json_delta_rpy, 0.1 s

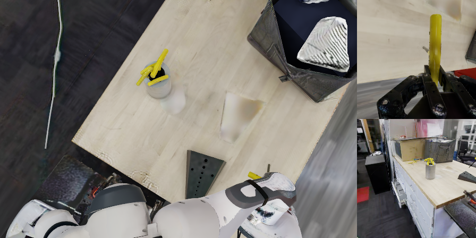R 467 -414 178, 48 11 -87, 87 10 49, 19. Camera 280 -167 1435, 17 11 -98, 52 -86 -1

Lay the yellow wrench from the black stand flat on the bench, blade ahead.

{"arm": {"position": {"x": -13.1, "y": -2.0, "z": -6.9}, "rotation": {"roll": -0.3, "pitch": 1.3, "yaw": 0.0}, "grip": 0.00}}
